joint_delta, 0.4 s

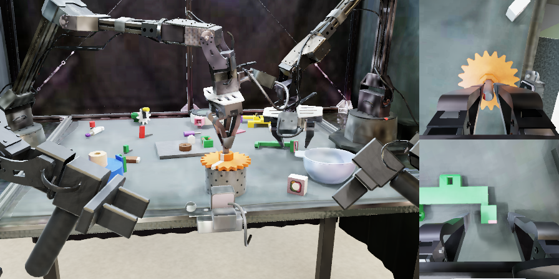R joints 11 -1 46 -11 57 -47, -9 -247 34, 20 -17 -96, -42 -91 7, 54. L joints -26 35 -30 5 77 -36, -223 -26 109, 3 -17 -99, -99 -15 -1, 11. Camera -1022 106 369, 95 -11 -30, -12 -99 0

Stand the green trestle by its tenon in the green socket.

R497507513495479498499 L500500500500500500489
